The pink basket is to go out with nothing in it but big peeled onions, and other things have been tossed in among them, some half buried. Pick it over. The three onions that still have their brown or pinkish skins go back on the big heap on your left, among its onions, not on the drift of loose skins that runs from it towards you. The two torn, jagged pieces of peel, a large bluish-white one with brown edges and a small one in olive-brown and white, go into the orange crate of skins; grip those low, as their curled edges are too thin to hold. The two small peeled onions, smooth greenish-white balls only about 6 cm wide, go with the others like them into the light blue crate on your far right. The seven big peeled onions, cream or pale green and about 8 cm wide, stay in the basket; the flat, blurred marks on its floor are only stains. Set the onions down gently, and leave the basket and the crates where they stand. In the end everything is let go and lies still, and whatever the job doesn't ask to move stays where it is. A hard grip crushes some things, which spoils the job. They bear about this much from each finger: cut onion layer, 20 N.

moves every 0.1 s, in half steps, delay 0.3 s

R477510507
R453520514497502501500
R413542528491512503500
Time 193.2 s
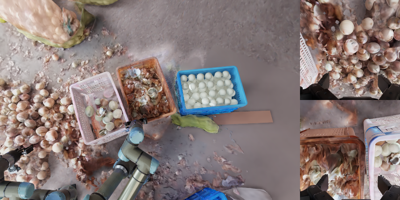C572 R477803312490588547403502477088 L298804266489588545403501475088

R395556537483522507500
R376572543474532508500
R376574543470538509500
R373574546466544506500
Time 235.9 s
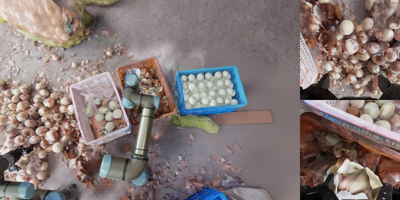C572 R477821358499600502432498573070 L298804266489588545403501475088

R609586528
R596578523
R564568517
R545562511
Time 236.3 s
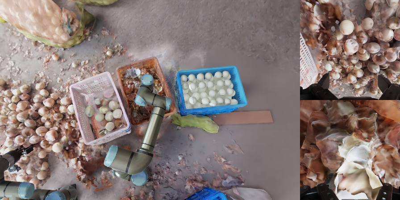C572 R500835364500600500432500573070 L298804266489588545403501475088

R520548504
R510540501
R500522500
R500512500
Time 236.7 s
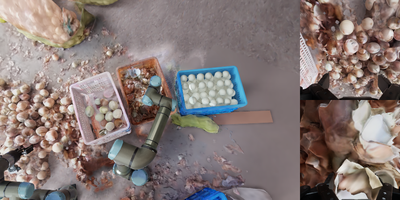C572 R512849367500600500432500573070 L298804266489588545403501475088

hold
hold
hold
hold
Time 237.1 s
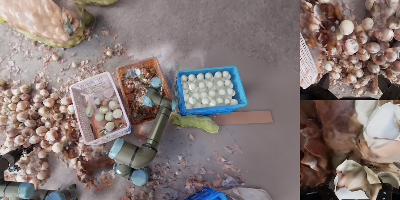C572 R512851367500600500432500573070 L298804266489588545403501475088

R500500500498498499516
R500500500498498499516
R500494500500498500516
R502486501
R502458501
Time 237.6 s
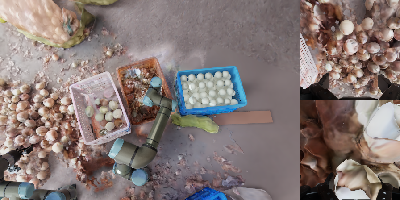C572 R512851367500600500431500573076 L298804266489588545403501475088

R502434501
R471410486
R442406470
R402414451497498497500
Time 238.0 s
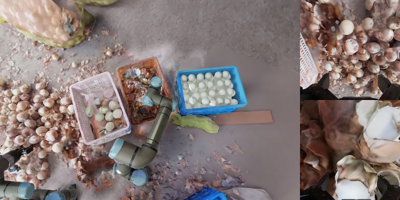C572 R512848367500600500431500572086 L298804266489588545403501475088

R388426444495494496500
R373446437492488493500
R372454434491486495500
R366470433489484494500
